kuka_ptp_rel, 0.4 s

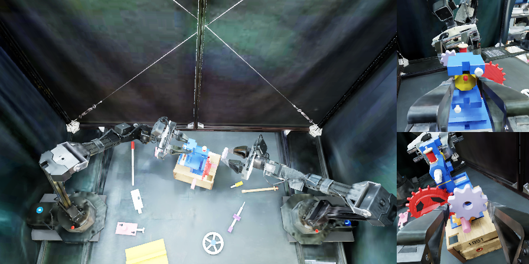R joints -40 -18 59 -29 -35 42, 202 -122 221, 38 91 -16, 85 -42 -33, 49. L joints 50 13 22 77 -71 -53, 219 21 252, -30 -95 0, -95 30 0, 27. Camera -214 21 1231, 45 -3 -89, 0 -100 3

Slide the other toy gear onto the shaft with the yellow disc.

R: PTP_REL {A1 0.96, A2 2.35, A3 -1.31, A4 0.49, A5 -6.86, A6 -2.00}
R: GRIP(39.1)
L: GRIP(16.1)
